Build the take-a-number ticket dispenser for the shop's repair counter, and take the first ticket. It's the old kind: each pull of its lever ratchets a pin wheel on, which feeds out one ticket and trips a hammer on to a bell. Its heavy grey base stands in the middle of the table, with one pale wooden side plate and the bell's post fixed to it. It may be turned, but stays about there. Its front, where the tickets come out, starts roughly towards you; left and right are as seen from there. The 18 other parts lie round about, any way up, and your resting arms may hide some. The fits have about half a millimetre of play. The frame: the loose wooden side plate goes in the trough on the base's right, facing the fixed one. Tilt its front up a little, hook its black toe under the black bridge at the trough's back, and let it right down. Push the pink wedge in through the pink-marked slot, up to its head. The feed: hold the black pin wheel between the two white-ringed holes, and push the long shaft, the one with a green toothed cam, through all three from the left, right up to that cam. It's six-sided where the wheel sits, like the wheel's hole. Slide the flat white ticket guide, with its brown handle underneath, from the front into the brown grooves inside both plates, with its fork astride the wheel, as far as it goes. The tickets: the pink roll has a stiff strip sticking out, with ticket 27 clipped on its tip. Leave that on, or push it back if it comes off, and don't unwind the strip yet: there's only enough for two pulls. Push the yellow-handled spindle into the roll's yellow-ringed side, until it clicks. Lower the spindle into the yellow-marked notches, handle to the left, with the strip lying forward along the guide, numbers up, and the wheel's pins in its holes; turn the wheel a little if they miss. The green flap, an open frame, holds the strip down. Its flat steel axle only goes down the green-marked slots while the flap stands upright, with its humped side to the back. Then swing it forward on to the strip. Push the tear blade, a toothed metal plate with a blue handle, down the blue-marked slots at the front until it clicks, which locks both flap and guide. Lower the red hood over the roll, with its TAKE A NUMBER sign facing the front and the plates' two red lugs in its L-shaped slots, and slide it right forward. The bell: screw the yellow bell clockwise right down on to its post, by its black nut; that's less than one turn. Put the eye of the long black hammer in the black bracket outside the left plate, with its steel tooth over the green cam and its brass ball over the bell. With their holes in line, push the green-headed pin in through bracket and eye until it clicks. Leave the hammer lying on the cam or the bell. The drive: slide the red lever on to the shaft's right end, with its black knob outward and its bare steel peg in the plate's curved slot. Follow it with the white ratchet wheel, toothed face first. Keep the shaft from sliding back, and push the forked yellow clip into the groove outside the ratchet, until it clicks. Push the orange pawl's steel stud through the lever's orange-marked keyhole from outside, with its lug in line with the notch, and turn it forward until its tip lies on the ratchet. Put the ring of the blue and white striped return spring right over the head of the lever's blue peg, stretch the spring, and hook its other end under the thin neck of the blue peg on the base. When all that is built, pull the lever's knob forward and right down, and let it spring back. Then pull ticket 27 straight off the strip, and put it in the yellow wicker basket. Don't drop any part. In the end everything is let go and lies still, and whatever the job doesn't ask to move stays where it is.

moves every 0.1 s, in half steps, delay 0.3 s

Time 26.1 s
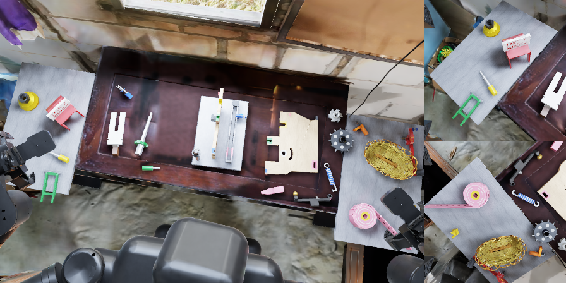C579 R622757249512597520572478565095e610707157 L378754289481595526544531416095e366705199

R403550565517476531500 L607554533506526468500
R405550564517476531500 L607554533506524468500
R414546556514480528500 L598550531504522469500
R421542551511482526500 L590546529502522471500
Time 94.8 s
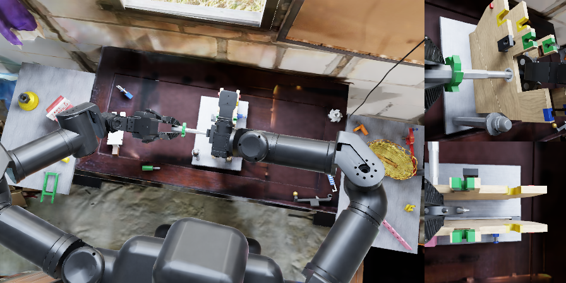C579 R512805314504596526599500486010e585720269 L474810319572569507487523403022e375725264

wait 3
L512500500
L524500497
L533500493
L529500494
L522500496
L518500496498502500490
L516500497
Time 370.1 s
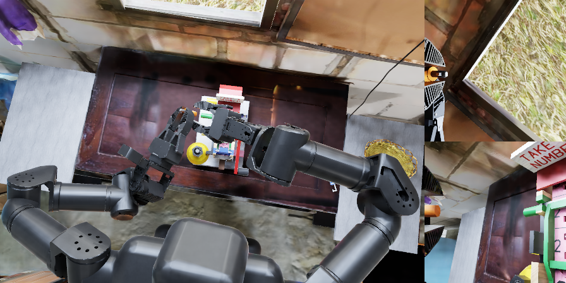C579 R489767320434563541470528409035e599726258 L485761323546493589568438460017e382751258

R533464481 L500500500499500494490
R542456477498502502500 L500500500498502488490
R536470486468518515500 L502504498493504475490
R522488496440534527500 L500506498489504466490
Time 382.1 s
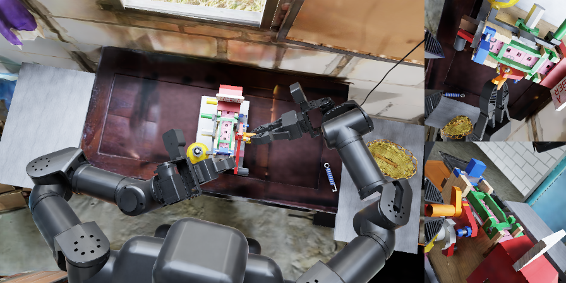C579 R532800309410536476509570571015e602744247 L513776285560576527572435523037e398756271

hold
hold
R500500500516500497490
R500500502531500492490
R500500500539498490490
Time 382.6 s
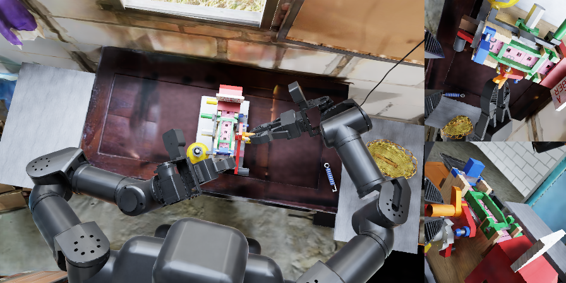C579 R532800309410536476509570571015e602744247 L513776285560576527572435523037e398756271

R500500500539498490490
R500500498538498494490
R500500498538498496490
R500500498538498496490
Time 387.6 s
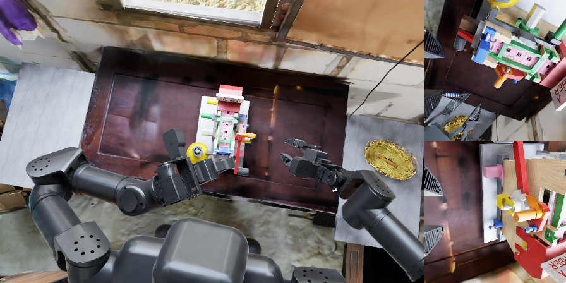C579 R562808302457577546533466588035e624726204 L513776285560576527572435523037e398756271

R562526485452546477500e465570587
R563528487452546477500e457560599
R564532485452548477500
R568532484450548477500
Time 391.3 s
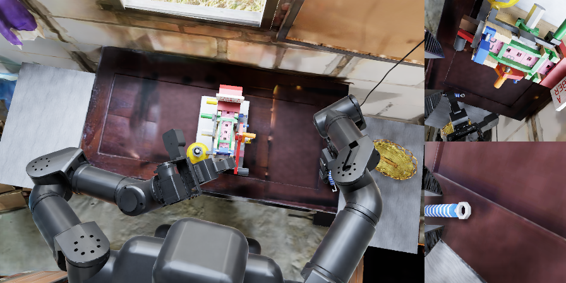C579 R605840280511586450597502524035e587730266 L513776285560576527572435523038e398756271

R500500500500500500488
R500500500500498498488
R500500500500500500488
hold
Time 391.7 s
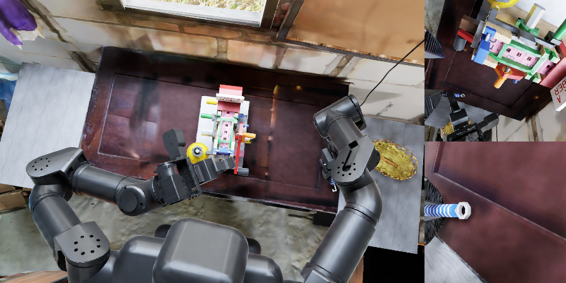C579 R605840280511586450597502524014e587730266 L513776285560576527572435523038e398756271

hold
hold
hold
R502490500 L501498514491500498500
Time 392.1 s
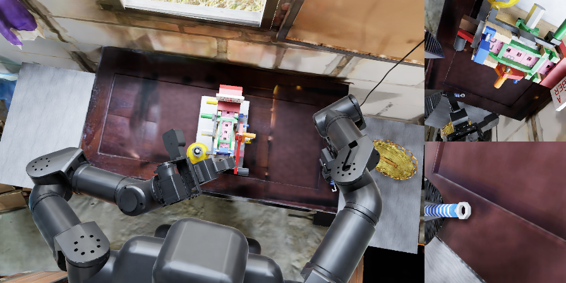C579 R605840280511586450597502524014e587730266 L513776285560576527572435523038e398756271

R502480500 L502496528485498497500
R498456502 L502490561476494495500
R496440503 L505488573466494495500
R479442519516486507490 L502484579470490494500
R461452530527474513490e560410463 L505484566476492495500
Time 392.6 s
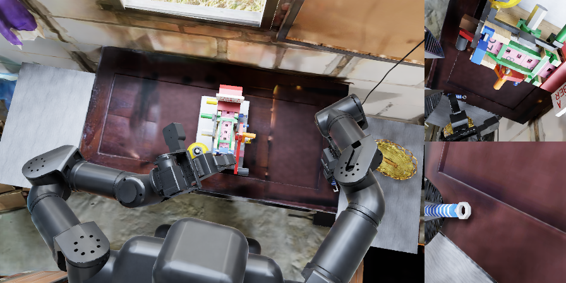C579 R606837280511586450597501524014e589727265 L514776288561577519572437529038e397754272

R441464541537466521490e563416450 L504490540483496495500
R442472545543458520490 L502494528489498498500
R437478540543458522490 L502498512
R425478544544456524490 L503498504
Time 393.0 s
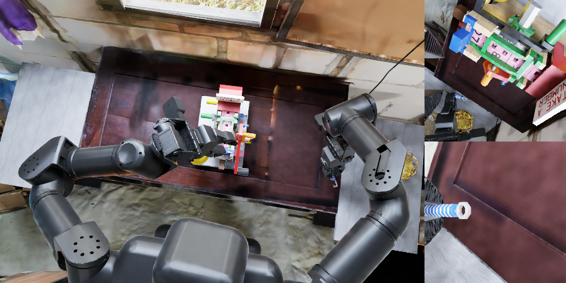C579 R600827286511594468592503539014e600714258 L514774301563578505568442546038e398752274

R427480543544456524490 Le507514494
R426480540544458524490 Le507516493
R428480539544458524490e545518421
R432482534544458524490e540526425
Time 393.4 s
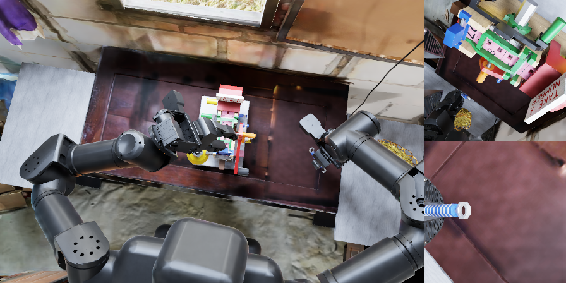C579 R589824294503600497578499563014e611707246 L514774302563578503568443547038e399752275

R430482535544460524490
R431484532541460522490
R435486532541460522490
R437488533541460522490
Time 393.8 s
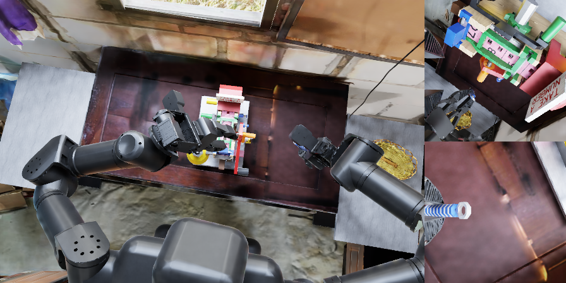C579 R576819305483594529556485581014e619710232 L515774302563578503568443547038e400754274

R444490534541460522490
R444490536541460520490e493544516
R446492538541462520490e484550534
R443488542543462522490
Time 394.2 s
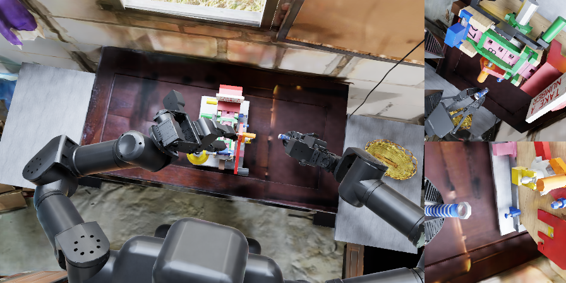C579 R561814313457576548534465587014e621715226 L515774302563578503568443547038e400754274

R451492541539464519490
R455492538536466515490
R462494532529474512490
R465498528522482510490
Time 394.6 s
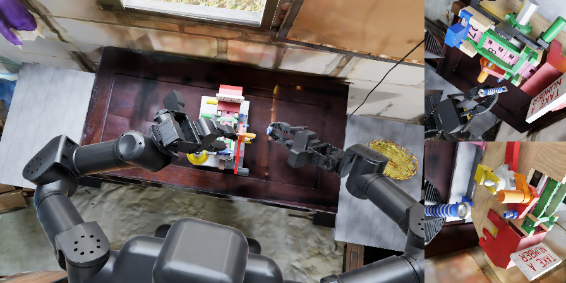C579 R547810322429549551515440579014e616725235 L515774302563578503568443547038e400754274

R465500519511492506490
R460500512
R469498506
R472496504e498508498
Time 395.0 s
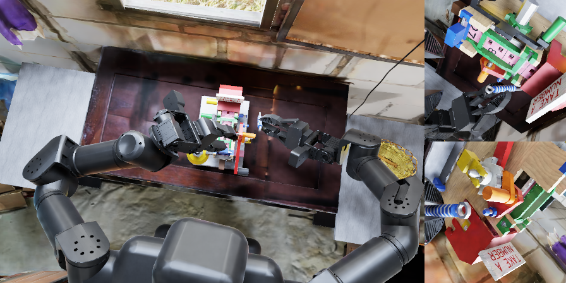C579 R540809326419536547509429570014e609733244 L515774302563578503568443547038e400754274

R487496505e501508496
R494496501
hold
hold
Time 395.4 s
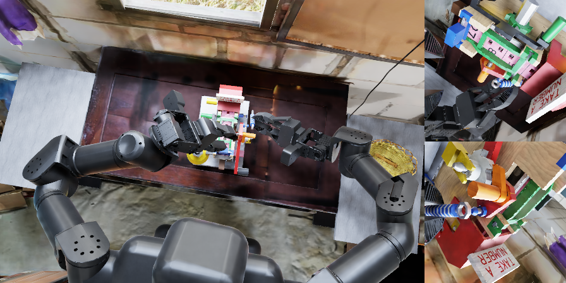C579 R535809327419535547509429569014e608734246 L515774302563578503568443547038e400754274

hold
R496498503
R493498504
R492500502
R492498502
R492498502
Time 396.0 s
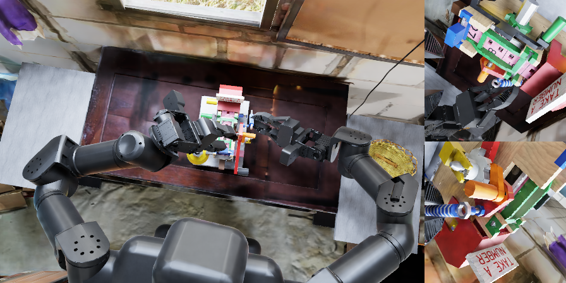C579 R534809328419535547509429569014e608735246 L515774302563578503568443547038e400754274

R488498502
R486498503
R486496503
R491496504
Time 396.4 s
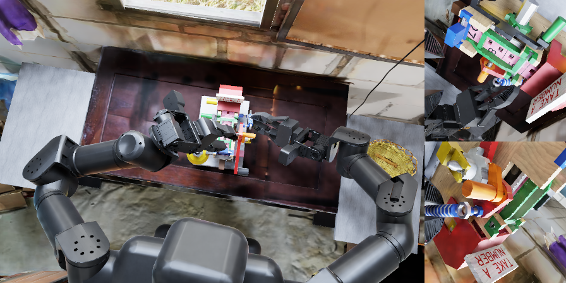C579 R533809328419535547509429570014e608735246 L515774302563578503568443547038e400754274

R488496502
R486498503
R488498500
R494498501
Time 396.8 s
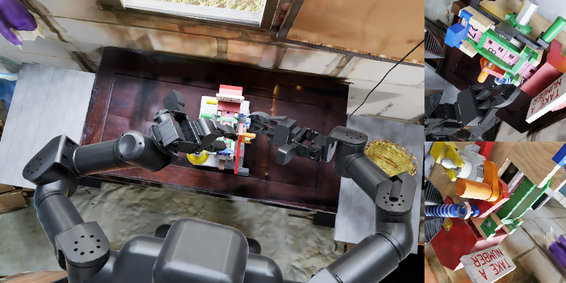C579 R532809328419535547509429569014e607735246 L515774302563578503568443547038e400754274

R496498501
hold
hold
hold
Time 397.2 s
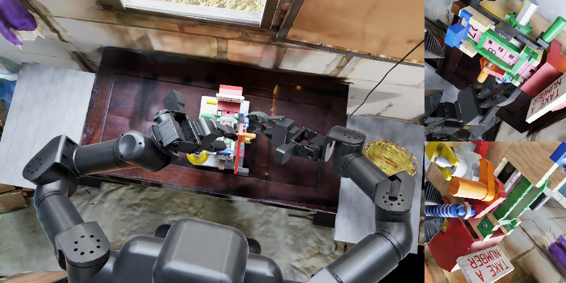C579 R530809328419535547509429569014e607735247 L515774302563578503568443547038e400754274

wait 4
R500506508
R501514514
R503522516
R505526515
R502528512
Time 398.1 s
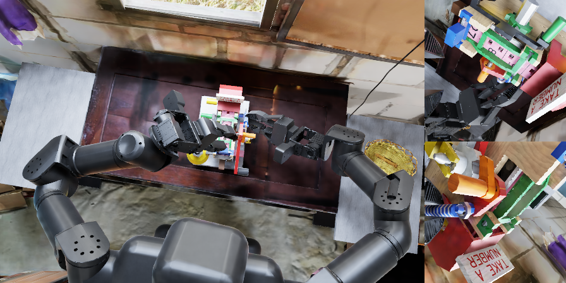C579 R530810329419535547509428569014e606735248 L515774302563578503568443547038e400754274

R504530509
R503530505
R503530504
R502520500
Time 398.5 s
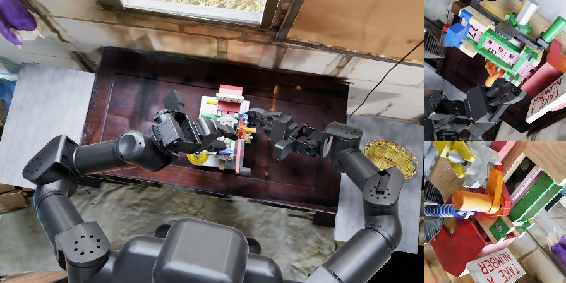C579 R530814332419535547509428569014e602739250 L515774302563578503568443547038e400754274

R501518496
R501518496
R501520496
R502514498
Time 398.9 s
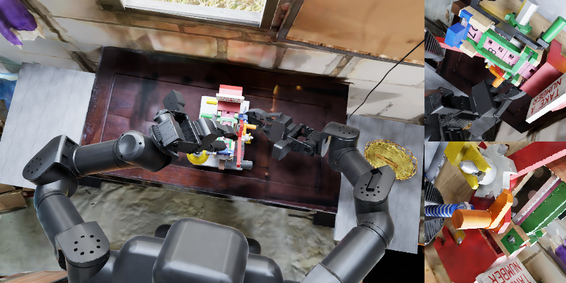C579 R530818333419535547509428569014e599743252 L515774302563578503568443547038e400754274

R501510496
R501510496
R501512494
R501514494
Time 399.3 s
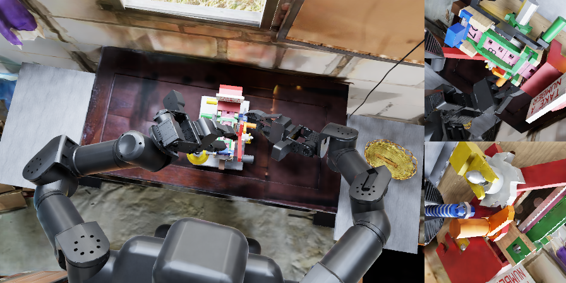C579 R530821333419535547509428569014e597745252 L515774302563578503568443547038e400754274

R501512494
R501510494
R501506496
R500502498
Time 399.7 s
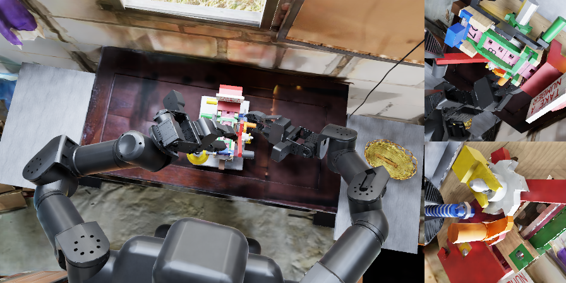C579 R530823332419535547509428569014e596746252 L515774302563578503568443547038e400754274

hold
hold
hold
hold
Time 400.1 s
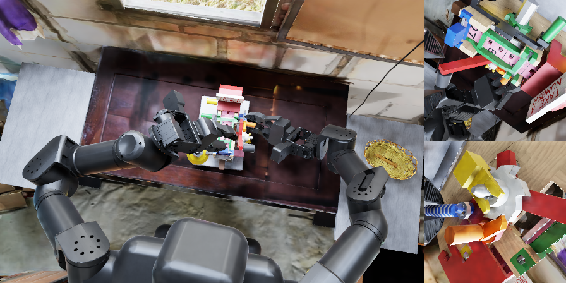C579 R530823332419535547509428569014e596747252 L515774302563578503568443547038e400754274

R501508504
R501514506
R502516508
R506518509498502498490
R506516507493502497490
R504514501489502498490
R502512498488500500490
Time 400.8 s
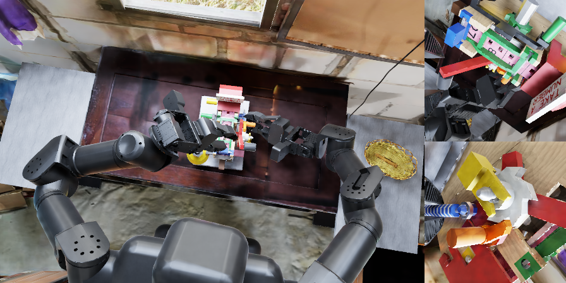C579 R530825333418535546509429570014e593749253 L515774302563578503568443547038e400754274

R501510494486500501490
R500508490488500500490
R502500489492500500490
R500496490
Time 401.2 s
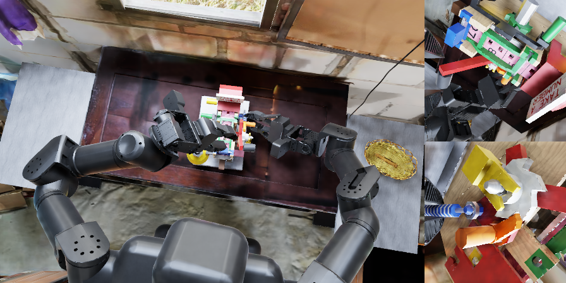C579 R530827333419538544510434575014e592750253 L515774302563578503568443547038e400754274

R500494490
R501496494
hold
hold
